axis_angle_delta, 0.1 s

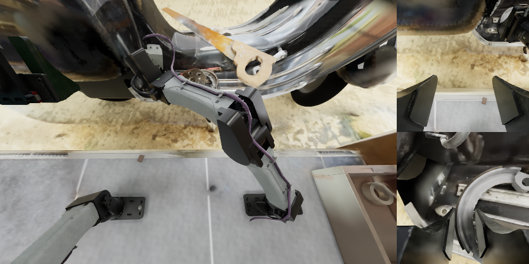R 478 170 121, 83 27 -49, 19 -96 -20, 30. L 278 320 319, 84 -2 -53, -2 -100 0, 87. Camera 53 -4 549, 41 -2 -91, -2 -100 2

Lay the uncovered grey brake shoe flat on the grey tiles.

right position: -0.2 -0.5 3.2; rotation: 0.76 -0.63 0.16 2.1; gripper: 0.0
left position: 0.0 0.0 0.0
